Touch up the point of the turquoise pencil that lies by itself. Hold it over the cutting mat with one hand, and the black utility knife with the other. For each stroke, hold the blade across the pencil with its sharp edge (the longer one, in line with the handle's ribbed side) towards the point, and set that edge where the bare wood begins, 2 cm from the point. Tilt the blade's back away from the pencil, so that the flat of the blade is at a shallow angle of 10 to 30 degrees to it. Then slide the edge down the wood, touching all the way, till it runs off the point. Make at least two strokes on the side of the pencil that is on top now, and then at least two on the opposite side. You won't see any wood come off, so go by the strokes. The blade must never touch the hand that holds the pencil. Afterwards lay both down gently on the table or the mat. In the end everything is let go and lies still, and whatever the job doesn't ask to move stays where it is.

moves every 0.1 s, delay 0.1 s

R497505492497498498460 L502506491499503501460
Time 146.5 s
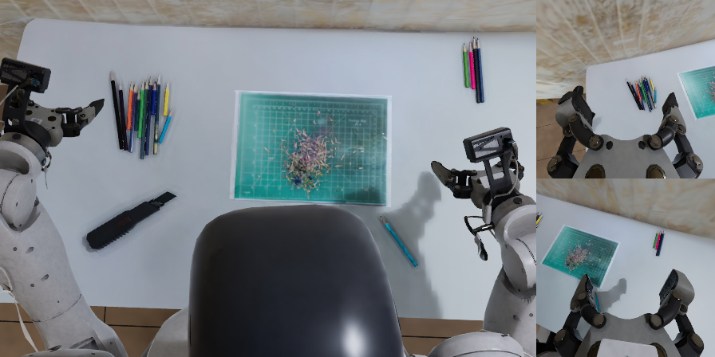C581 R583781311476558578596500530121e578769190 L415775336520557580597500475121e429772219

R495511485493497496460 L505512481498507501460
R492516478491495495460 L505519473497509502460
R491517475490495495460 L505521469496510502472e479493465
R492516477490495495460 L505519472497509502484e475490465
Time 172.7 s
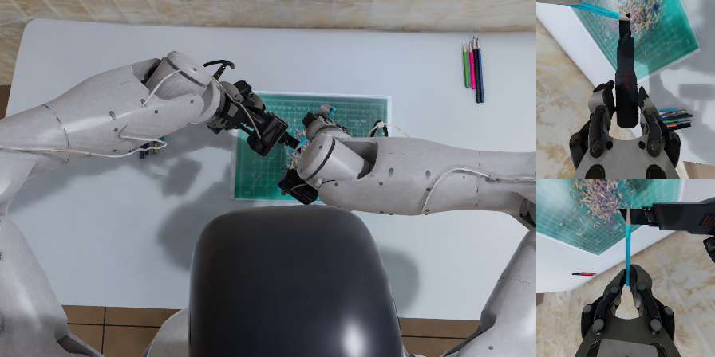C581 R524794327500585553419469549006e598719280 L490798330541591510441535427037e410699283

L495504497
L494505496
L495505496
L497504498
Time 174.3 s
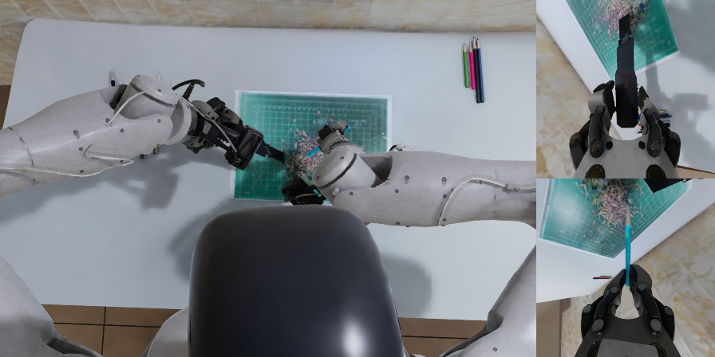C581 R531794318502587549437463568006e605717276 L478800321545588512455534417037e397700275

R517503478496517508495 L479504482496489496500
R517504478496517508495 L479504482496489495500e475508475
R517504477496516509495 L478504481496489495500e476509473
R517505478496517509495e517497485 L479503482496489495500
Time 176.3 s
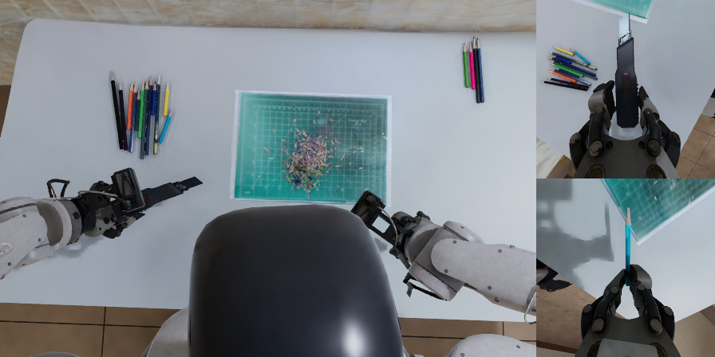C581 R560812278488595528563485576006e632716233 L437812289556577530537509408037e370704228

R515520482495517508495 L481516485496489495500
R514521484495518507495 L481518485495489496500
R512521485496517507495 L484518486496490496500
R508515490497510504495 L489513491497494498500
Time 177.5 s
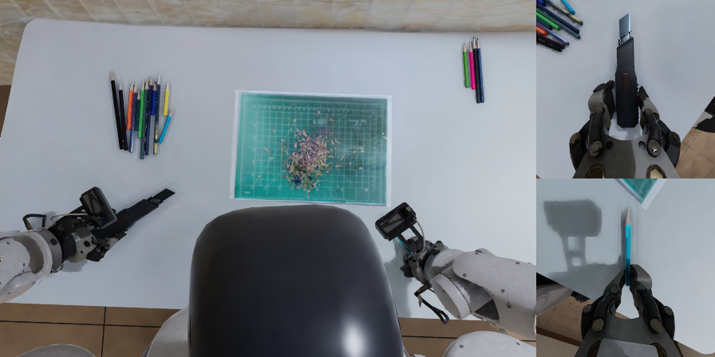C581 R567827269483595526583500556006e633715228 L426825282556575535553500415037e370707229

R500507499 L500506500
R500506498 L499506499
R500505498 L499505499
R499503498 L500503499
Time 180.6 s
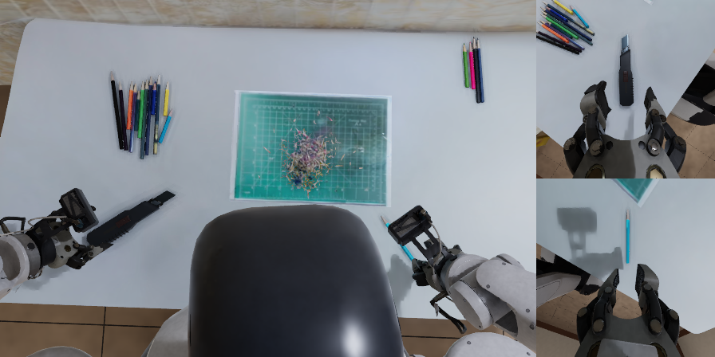C581 R570811266482595525583501556029e633705213 L422809279556575535553500415061e369699211

hold
hold
hold
hold
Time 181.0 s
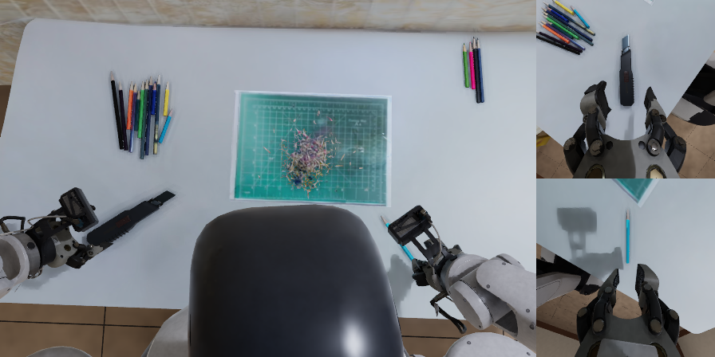C581 R570811266482595525583501556029e633705213 L422809279556575535553500415061e369699211

hold
hold
hold
hold
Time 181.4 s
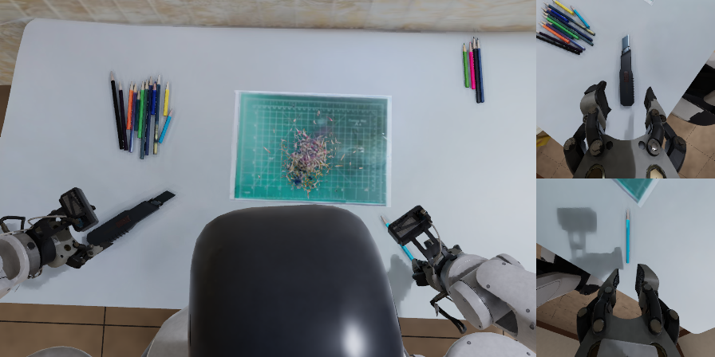C581 R570811266482595525583501556029e633705213 L422809279556575535553500415061e369699211

hold
hold
hold
hold
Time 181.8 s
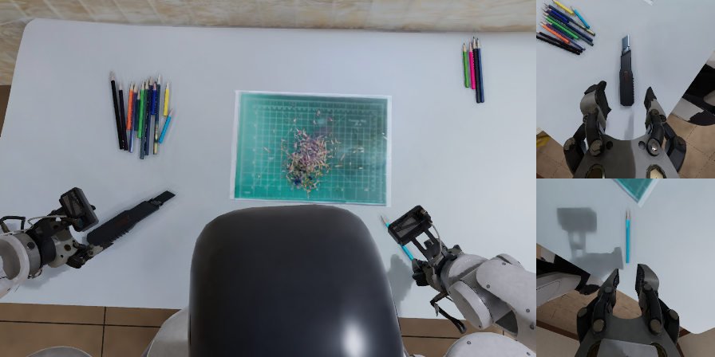C581 R570811266482595525583501556029e633705213 L422809279556575535553500415061e369699211

done
